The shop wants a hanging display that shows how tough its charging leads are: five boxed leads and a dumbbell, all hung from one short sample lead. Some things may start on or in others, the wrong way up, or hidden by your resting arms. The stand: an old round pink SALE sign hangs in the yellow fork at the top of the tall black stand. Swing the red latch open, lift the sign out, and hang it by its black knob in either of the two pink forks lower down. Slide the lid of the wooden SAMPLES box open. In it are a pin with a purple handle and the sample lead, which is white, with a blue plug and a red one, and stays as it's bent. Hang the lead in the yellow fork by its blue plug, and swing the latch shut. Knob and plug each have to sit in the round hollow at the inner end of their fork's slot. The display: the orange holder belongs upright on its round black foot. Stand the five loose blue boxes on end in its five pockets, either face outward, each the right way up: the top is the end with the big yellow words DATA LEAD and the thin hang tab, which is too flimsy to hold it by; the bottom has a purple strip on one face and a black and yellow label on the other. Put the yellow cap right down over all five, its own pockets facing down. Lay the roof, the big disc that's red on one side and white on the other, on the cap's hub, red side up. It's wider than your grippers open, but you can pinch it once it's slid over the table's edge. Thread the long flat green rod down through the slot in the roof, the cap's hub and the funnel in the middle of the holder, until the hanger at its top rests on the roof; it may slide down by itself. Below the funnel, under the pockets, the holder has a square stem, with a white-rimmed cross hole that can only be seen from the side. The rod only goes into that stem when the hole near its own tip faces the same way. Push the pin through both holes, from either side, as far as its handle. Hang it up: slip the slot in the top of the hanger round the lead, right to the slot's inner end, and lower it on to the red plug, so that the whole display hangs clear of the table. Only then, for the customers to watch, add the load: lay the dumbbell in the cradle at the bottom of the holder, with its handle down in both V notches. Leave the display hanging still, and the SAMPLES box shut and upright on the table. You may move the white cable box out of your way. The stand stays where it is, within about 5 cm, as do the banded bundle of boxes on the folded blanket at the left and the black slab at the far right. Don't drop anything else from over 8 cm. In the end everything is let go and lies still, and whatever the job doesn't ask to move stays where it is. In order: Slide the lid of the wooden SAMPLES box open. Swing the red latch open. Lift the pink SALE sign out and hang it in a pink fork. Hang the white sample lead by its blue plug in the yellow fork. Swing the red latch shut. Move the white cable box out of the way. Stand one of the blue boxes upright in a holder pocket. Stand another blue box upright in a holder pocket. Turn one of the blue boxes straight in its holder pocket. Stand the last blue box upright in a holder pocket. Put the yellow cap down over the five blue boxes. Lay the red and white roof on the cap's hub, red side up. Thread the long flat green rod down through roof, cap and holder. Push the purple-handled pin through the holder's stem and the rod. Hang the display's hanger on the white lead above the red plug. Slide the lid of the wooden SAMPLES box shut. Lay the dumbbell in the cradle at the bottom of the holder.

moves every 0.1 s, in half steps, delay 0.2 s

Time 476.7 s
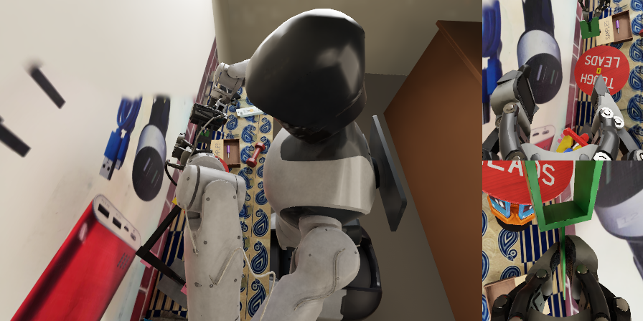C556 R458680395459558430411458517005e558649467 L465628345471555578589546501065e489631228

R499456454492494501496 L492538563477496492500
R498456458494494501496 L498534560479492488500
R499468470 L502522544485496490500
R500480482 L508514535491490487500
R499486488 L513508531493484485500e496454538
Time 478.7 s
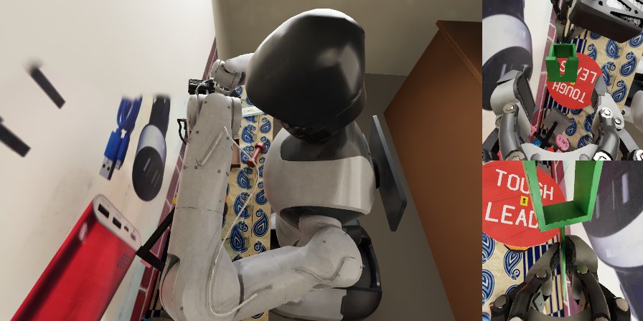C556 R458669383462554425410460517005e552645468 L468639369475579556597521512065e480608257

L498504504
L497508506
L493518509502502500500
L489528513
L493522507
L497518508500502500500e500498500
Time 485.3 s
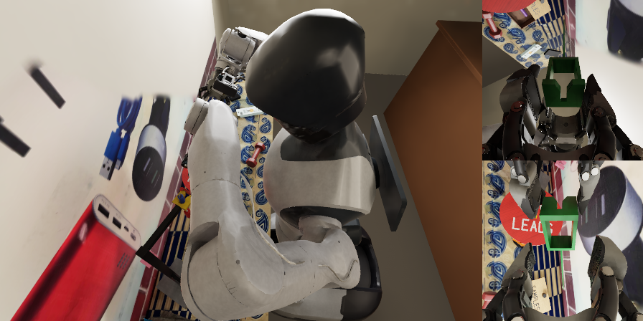C556 R467644385460557428410459517066e553643468 L465649374475578558411458518048e494589260

R500506500
R500506500
R500506500
R500504500
hold
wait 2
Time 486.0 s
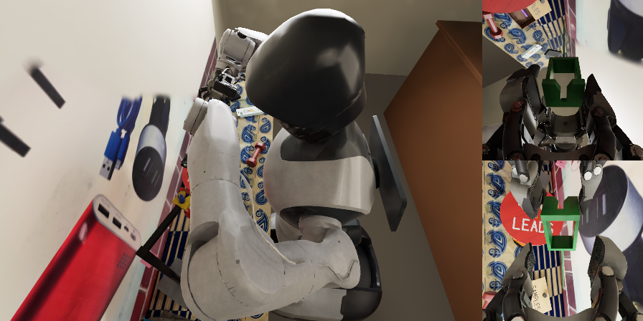C556 R467645385461557428410460517066e553643468 L464649374475578558411458518048e494589260

R496506496
R495510491498500500500
R494516483
R492518481496500500500
R494518481
R495514485
R495510487
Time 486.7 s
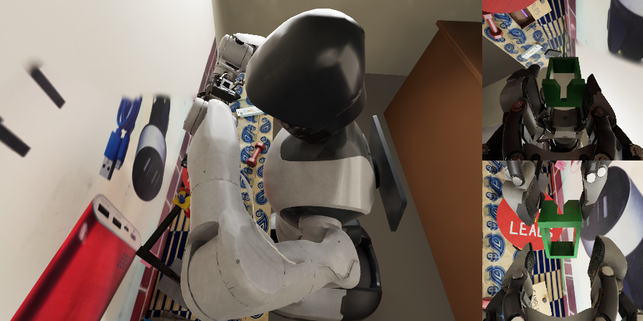C556 R465648381460556427410460518066e552643468 L464649374475578558411458518048e494589260

R495508487
R495510487498500502500
R499508492
R499506494
R496504496
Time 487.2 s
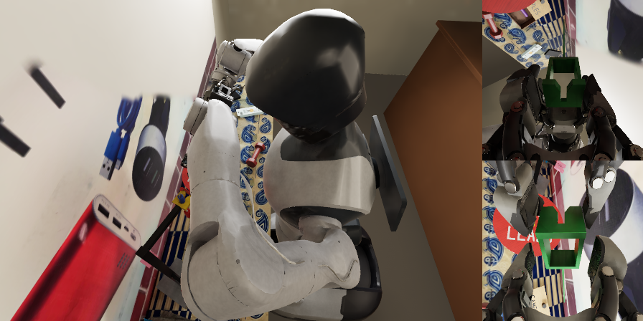C556 R464650378460555427411459518066e551642467 L464649374475578558411458518048e494589260

R498502496
hold
hold
hold
R500500500500500500460
R500500500500500500460
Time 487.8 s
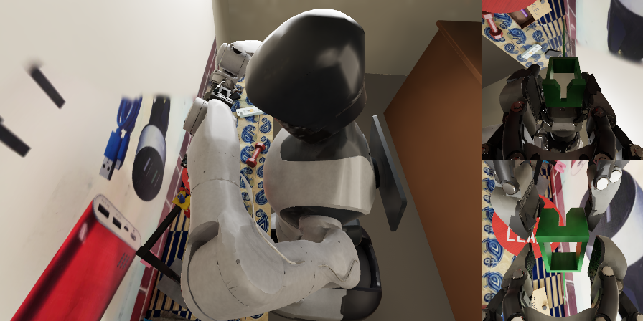C556 R464651378460555427411459519066e551642467 L464649374475578558411458518048e494589260

R500500500500500500460
R500500500500500500460
R500500500500500500460
R500500500500500500460
hold
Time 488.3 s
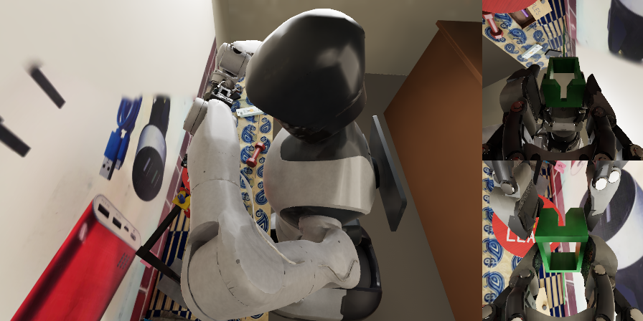C556 R464651378460555427411459519048e551642467 L465649374475578557411458518048e494589260

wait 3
L500500500500500500521
L500500500500500500521
L502496496500500500518
L505492492500500500505e522480496
L510478483e533476487
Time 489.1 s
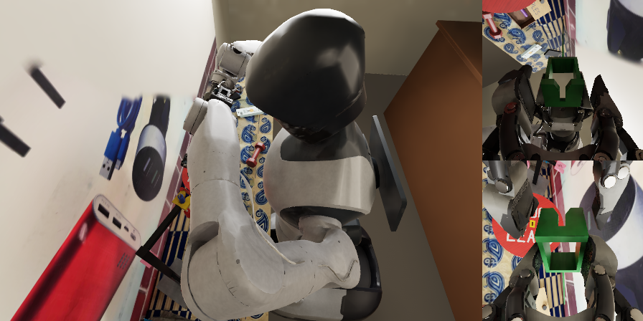C556 R464651378460555427411459519048e551642467 L464648374475578558411458518067e495588259

L511468473
L511460467502496496500
L514458465503494490500
L516458463506490482500
L514460463510484477500
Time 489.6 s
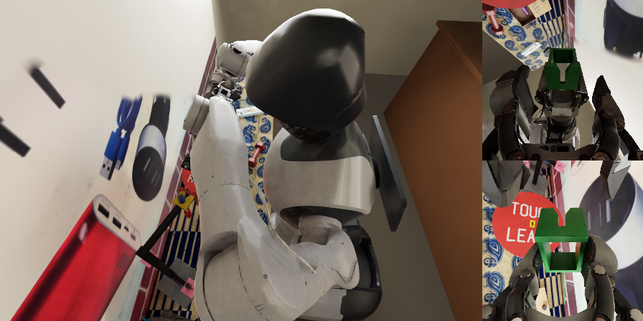C556 R464651378460555427411459519048e551642467 L467641367476578558409461515067e500586254

L510462463513480473500
L512466463511480469500
L508468463511480469500
L504468464513480469500
L500474464515478469500
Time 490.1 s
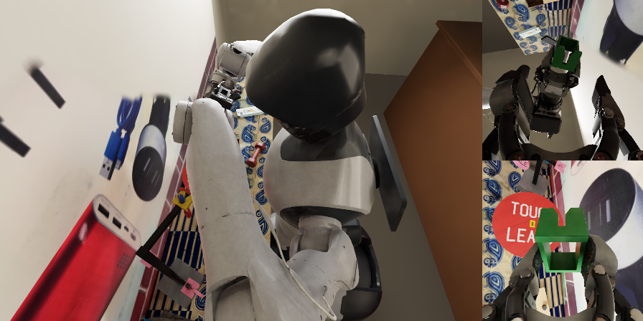C556 R464651378460555427411459519048e551642467 L470632358486577562401485496067e504588244

L496478463513478469500
L496482461513480469500
L494482463513480469500
R500494496 L496484461513480467500
R501490494498502498490 L496484459513480467500
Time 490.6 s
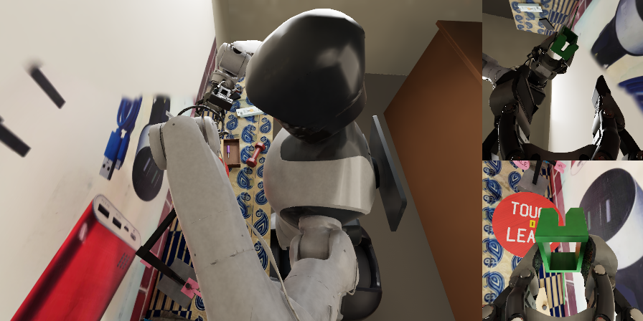C556 R464651378460555427411459519048e551642467 L469626349494572569404513477067e506593234

R499474486492504497490 L498484456513480467500
R498462480490506499490 L501484454515482467500
R496452478488506499490 L503486452515482467500e510544457
R496446478488506499490 L501488452513482467500e510546459
R494442481486504499490 L505490452515484467500
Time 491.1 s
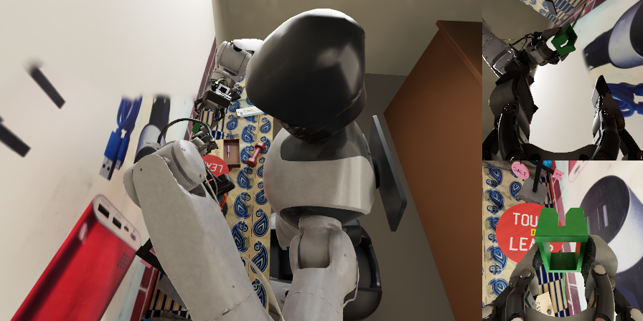C556 R464645374459551425410464525048e549640467 L469621338500564577418544464067e509601225

R496440483486502499490 L505494452515484467500
R495438485484500496490 L505500450514484465500
R497438486484500496490 L505504452514486465500
R495438489482498496490 L505508452514486465500
R493438489482496494490 L505512452514484465500
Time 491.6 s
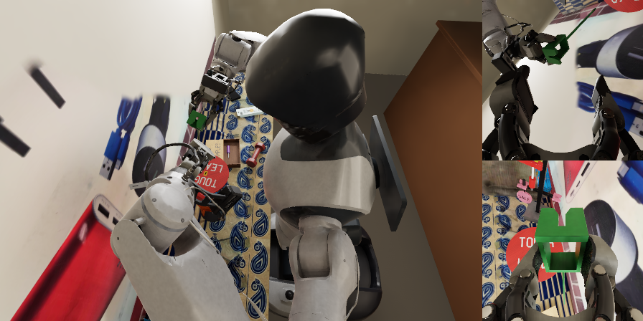C556 R463631369460542419409472531048e545636467 L470619326506553585440570461067e514612215

R491436491484496494490 L505516454514484465500
R491438489484496494490 L504520456514484465500
R493440485485496492490e471492493 L504524458514484465500
R498444482483494492490e471494493 L504524460514484465500
R502454476481492492490 L504528460514484465500
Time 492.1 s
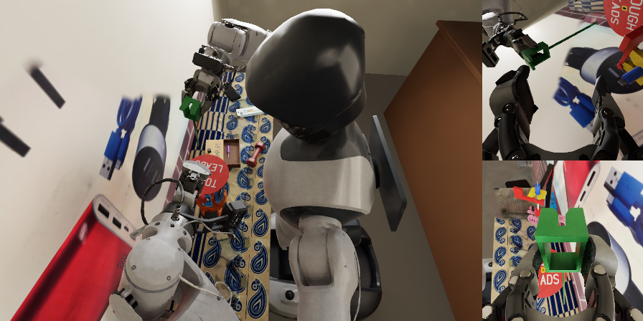C556 R462617366465533412406482531048e541632465 L471623314507541591471588463068e522624208

R505466472481492492490 L504530462514484465500
R507478473481492492490 L504532464516484465500
R507490475481492492490 L503534466516484465500
R504502480483494492490 L503538468514484465500
R506512484485494492490 L503540468514486465500
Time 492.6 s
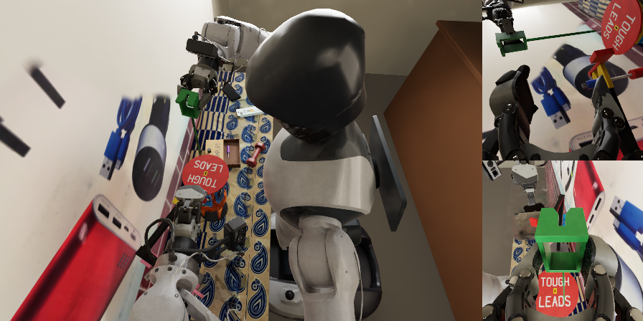C556 R463609360473519405404494526048e536632464 L471630305504527596504596472068e532637204

R503520490488496495490 L505540470516486465500
R500526496492498497490 L503542470516484465500
R500526500 L507544475516486465500e552522501
R500524502 L506544477516488463500e552512503
R500516504 L506548477516488463500
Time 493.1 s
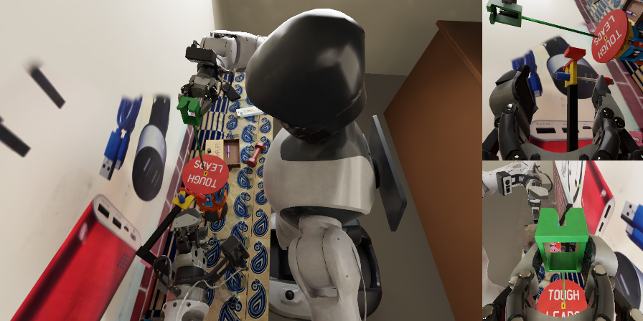C556 R464614357477512403403500523048e536634465 L472640297497514599536592487068e544647204

R500510502 L506546477516488463500
L508546481516490463500
L508544483516490463500
L508546485516490461500
L510544485516492461500e528486503
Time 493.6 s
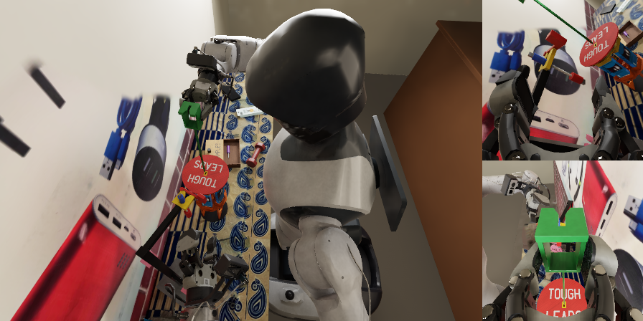C556 R464616357477512403403500523048e537635465 L473650292491503600564577504068e554650205

L509542487514494461500e522478502
L507542487512494463500
L505540486512492463500
L505540486512492461500
L507538487514494461500
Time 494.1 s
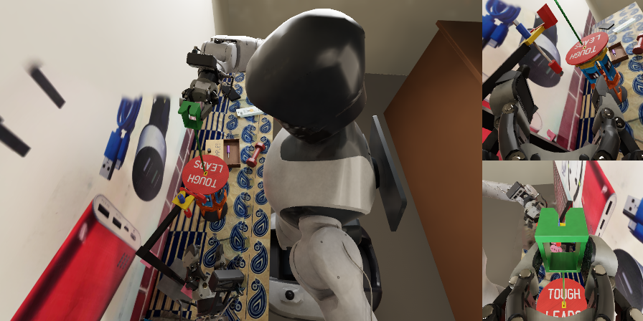C556 R464616357477511403403500523048e537635465 L475660288484495599585551516068e559647206

L506536484514494461500e502470498
L504530482514494465500e498466498
L506524482513496471500
L506518484510496477500
L503512492505498486500
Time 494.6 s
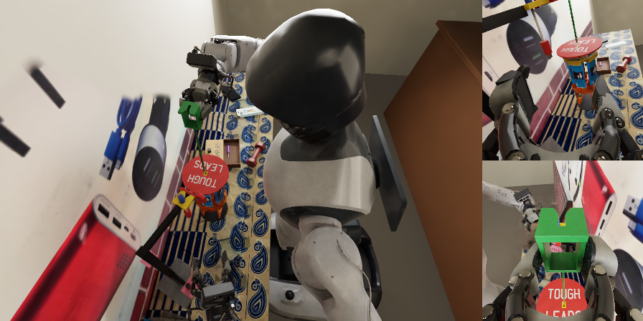C556 R464616357477511403403500523048e537635465 L476668284477489597595520525068e561643206

L501510492505498490500e490482497
L501508490507498489500e488478497
L501510490507498487500
L501510490507498487500
L501506494505498492500
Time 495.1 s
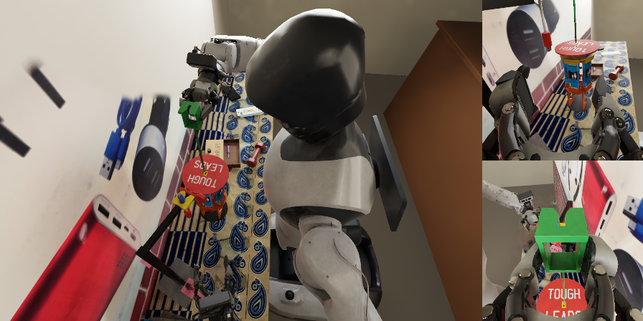C556 R464616357477511403403500523048e537635465 L477670282474486596596508527068e560640205

L503506494503498492500
L503506494505498492500e490484497
L500504496503500494500e490486497
hold
hold
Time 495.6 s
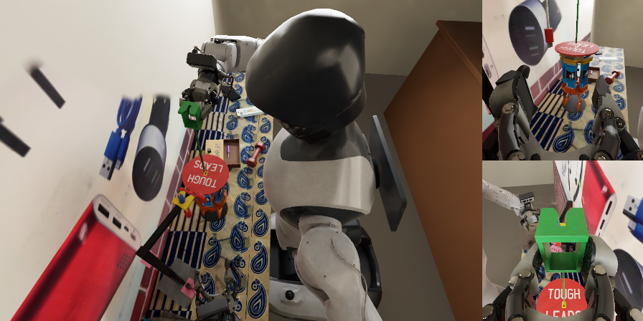C556 R464616357477511403403500523048e537635465 L477672280472485595596500528068e559639205

hold
hold
R500504502500500500505
R502506502
R502512502
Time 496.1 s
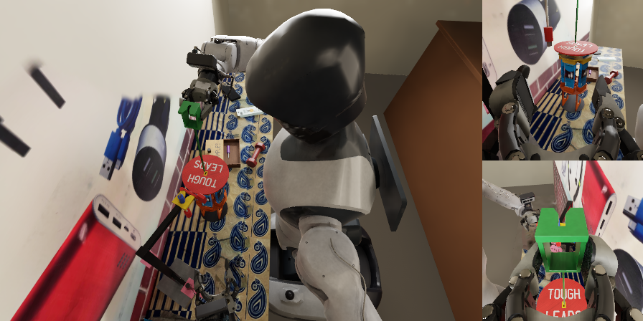C556 R464616357477511403403500523048e537635465 L477671280472485595596500528068e559638205

R502514500
R500510500
R500508500
R500510500
R500510500
